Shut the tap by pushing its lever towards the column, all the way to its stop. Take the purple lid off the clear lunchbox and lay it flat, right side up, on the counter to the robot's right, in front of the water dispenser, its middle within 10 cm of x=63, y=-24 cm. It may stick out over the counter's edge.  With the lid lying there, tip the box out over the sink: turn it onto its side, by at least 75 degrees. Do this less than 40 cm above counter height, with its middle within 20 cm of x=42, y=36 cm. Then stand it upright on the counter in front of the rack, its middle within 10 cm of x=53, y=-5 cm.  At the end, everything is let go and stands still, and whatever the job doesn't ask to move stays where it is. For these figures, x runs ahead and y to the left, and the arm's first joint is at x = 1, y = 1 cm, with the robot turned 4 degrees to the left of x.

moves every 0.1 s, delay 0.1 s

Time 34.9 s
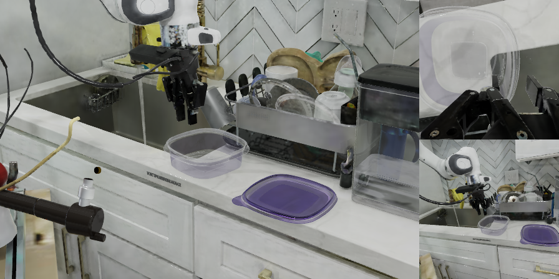C523 R486623559506600492435509576040e380510524

R496534499
R497525498
R497514498
R497507498
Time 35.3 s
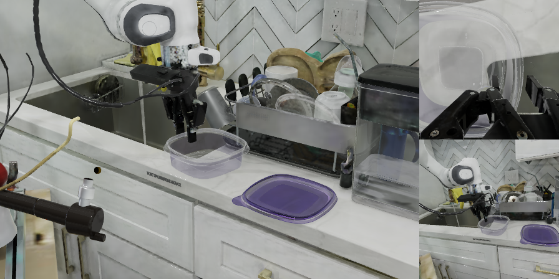C523 R486633559505600492435509575040e385510526

R496503498
R496502498
R496501498501500499460
R496500498500500499460
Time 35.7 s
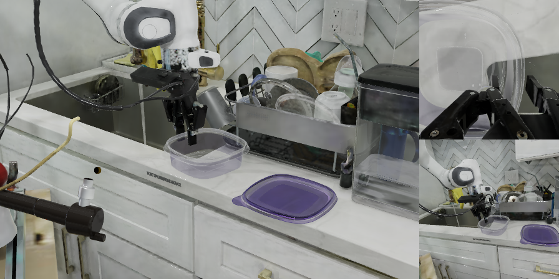C523 R486634559505600492435509575040e386510526

R497499498500500500463
R497498498500500500473
R498497499500500500483
R499498499500500500484
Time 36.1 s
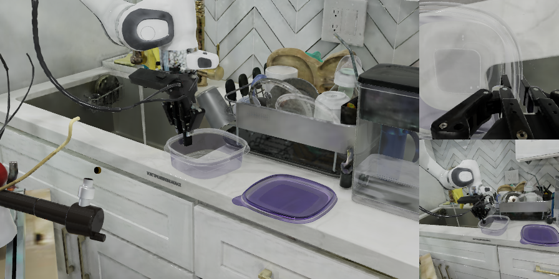C523 R485634559505600493434509575016e385510526

R500498499500500500484
R500499499500500500484
hold
hold
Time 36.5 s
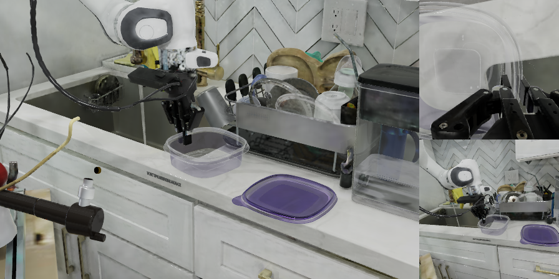C523 R485634559506600493435509575016e384510526

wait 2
R499495499
R498489498
R495476494
R492464491
R492462491
R493465492
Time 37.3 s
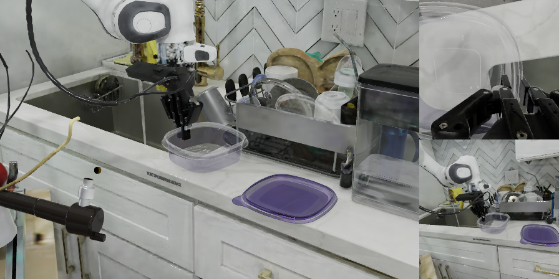C523 R485630558506600493435509576016e381510524

R496477495
R498488497
R499495499
hold
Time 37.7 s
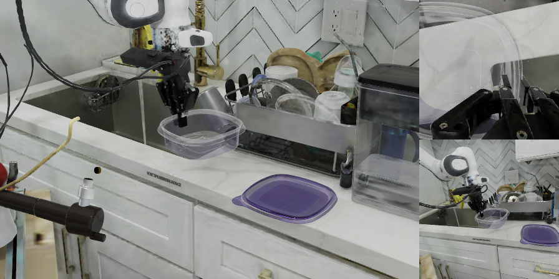C523 R483622556507599493436510576016e374510521

hold
hold
R503499500
R503499501
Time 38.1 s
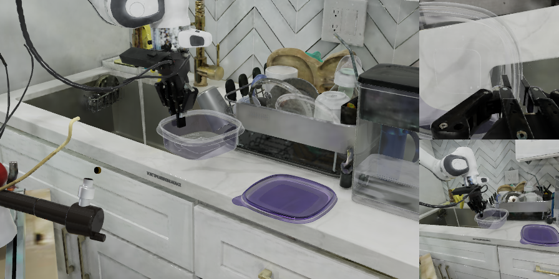C523 R482622556506600493435510575016e374510521

R503500501
R503501501
R502502501
R501502501
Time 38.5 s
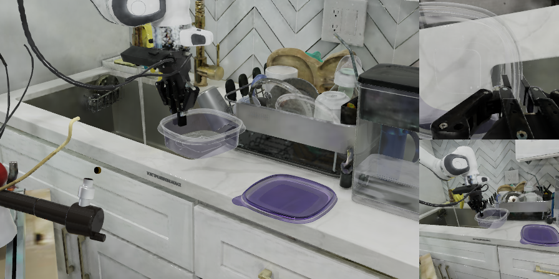C523 R483621556506600493434510575016e375510521

hold
hold
hold
hold
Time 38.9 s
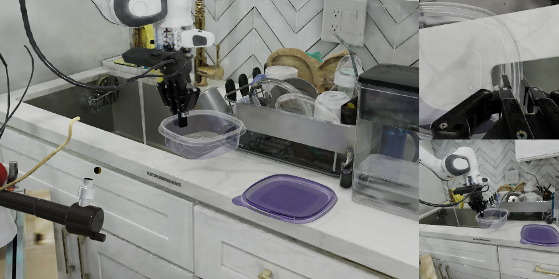C523 R483622556505600492434509575016e375510522

hold
R494496503501500501490
R488492507502500501490
R476485513504499502490
R466478519505498503490
R460474522506498503490
R456472523506498503490
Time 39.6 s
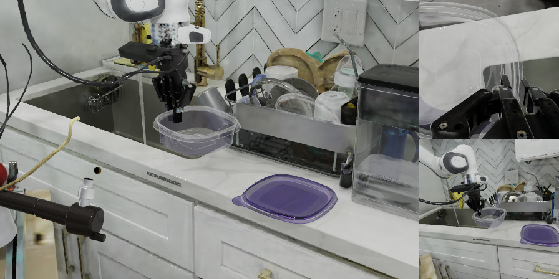C523 R479619558502600494434506575016e372510520

R453473523506498503490
R451475522506497504490
R461484516505498503490
R462484516506498503490
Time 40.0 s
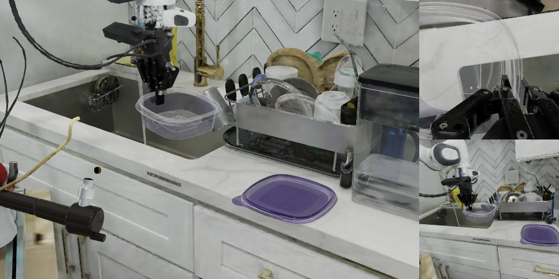C523 R468610565498600499432499573016e364511516

R461484518506499504490
R459482521507498504490
R459480527509498506490
R461478531511498508490
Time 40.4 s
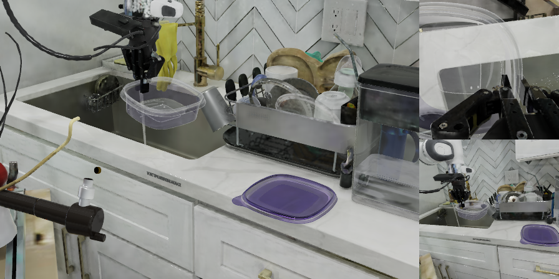C523 R459604571493600504431492572016e359512513

R469482526510499507490
R478482531512499510490
R483482536514499513490
R489486529512499511490
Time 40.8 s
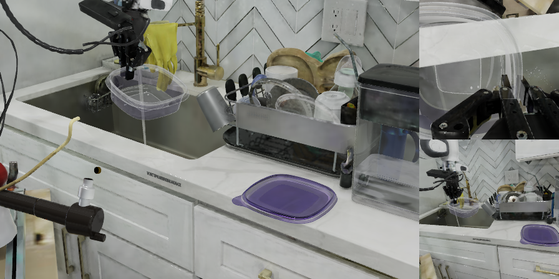C523 R450599579485598515431479569016e357513510

R493486533513499513490
R493486538514499515490
R494489532511499513490
R495488535512499514490
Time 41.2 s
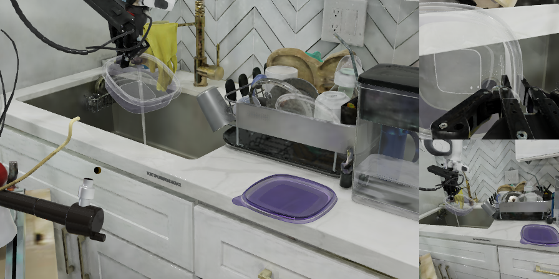C523 R447594589473592528434461564016e362512510

R494486539514499516490
R495488531511499513490
R497488530512499514490
R497487532514499516490
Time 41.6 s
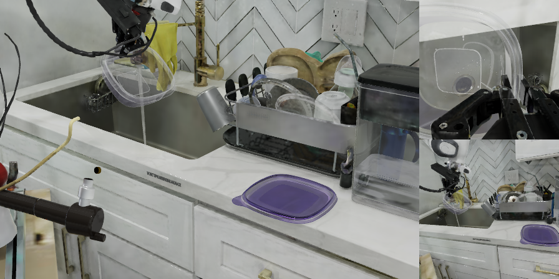C523 R445590598461583539440445557016e368511513

R498485532516500518490
R500486529517500519490
R503487524517500520490
R504488520518500520490
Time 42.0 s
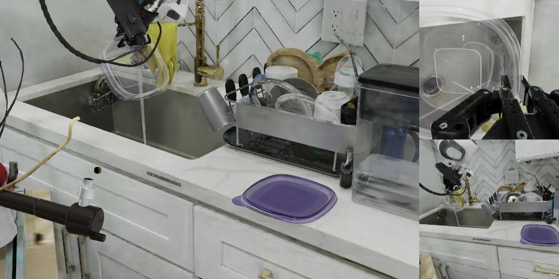C523 R443585606449570550449429548016e374510516

R505489518518500520490
R505489518518500520490
R505490518517499520490
R506490518517499520490
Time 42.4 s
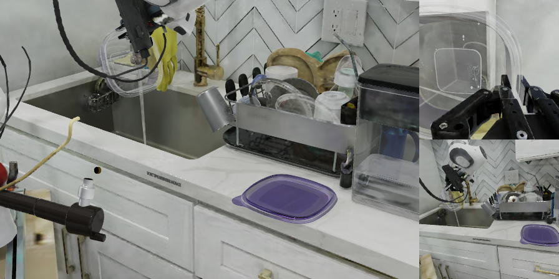C523 R443580611436544563467410529016e384510522

R506491517516499519490
R506492517516500519490
R505495513512500515490
R505497510509500512490
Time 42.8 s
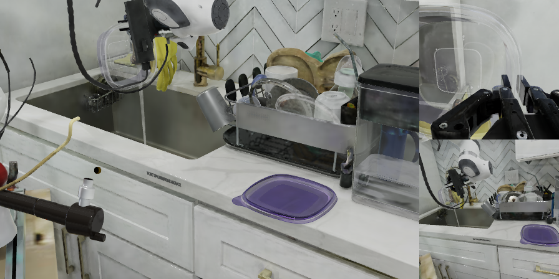C523 R444576615429519568485402511016e393512528

R504499506504500507490
R503499504502500504490
R502499502
R501499501
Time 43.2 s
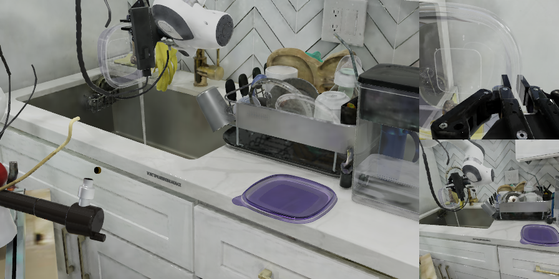C523 R445576617428510569491401505016e397513531

hold
hold
hold
hold
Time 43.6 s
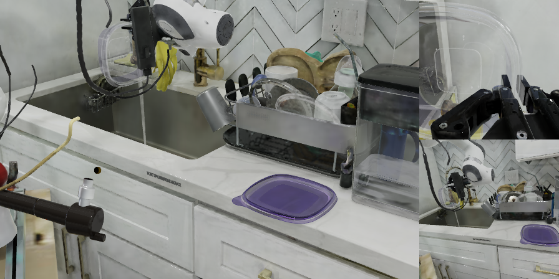C523 R445575617428510569491401505016e397513531

hold
hold
hold
hold
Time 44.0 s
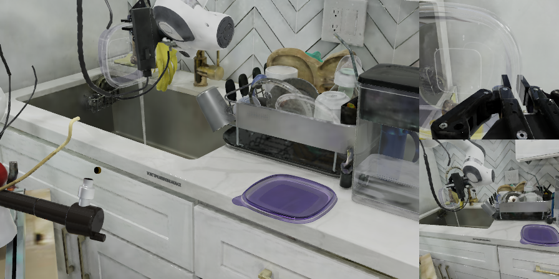C523 R445576617428509569492400505016e398513532

hold
hold
R499500499497500499490
R499502497496500496490
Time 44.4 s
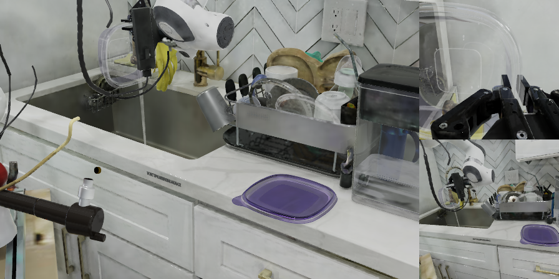C523 R445576617428509569493400506016e398513532

R498505491491500491490
R498509486486499485490
R498511482482499480490
R498510481480499477490
